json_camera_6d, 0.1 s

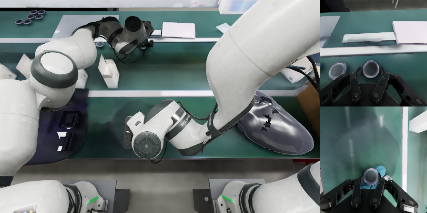R -46 109 709, -4 4 100, 7 -100 4, 53. L -110 -398 986, 2 -12 99, 100 4 -1, 69. Camera 704, 0 -46 -89
{"right": {"position": [-0.046, 0.109, 0.709], "rotation": [-0.997, -0.070, -0.042, 0.068, -0.997, 0.042], "gripper": 0.053}, "left": {"position": [-0.110, -0.398, 0.986], "rotation": [0.041, -0.991, -0.123, 0.999, 0.044, -0.015], "gripper": 0.069}}

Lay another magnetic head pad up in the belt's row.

{"right": {"position": [-0.045, 0.112, 0.710], "rotation": [-0.997, -0.076, -0.033, 0.074, -0.996, 0.047], "gripper": 0.012}, "left": {"position": [-0.110, -0.402, 0.982], "rotation": [0.045, -0.991, -0.129, 0.999, 0.048, -0.021], "gripper": 0.070}}
